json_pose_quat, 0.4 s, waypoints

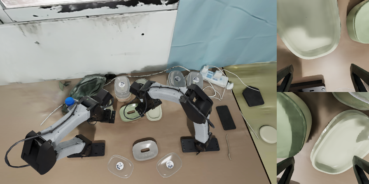R 210 -43 42, -4 -6 -100, 55 -83 3, 97. L 150 208 89, 8 -5 -100, -12 -99 4, 97. Camera -151 24 973, 46 -1 -89, -4 -100 -1
{"right": {"position": [0.210, -0.043, 0.042], "rotation": [0.023, 0.957, 0.287, -0.026], "gripper": 0.097}, "left": {"position": [0.150, 0.208, 0.089], "rotation": [0.025, 0.997, -0.058, 0.041], "gripper": 0.097}}

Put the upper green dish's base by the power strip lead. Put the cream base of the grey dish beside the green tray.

{"right": {"position": [0.224, -0.077, 0.044], "rotation": [0.008, 0.999, 0.039, -0.012], "gripper": 0.098}, "left": {"position": [0.230, 0.219, 0.095], "rotation": [0.020, 0.995, 0.088, 0.038], "gripper": 0.098}}
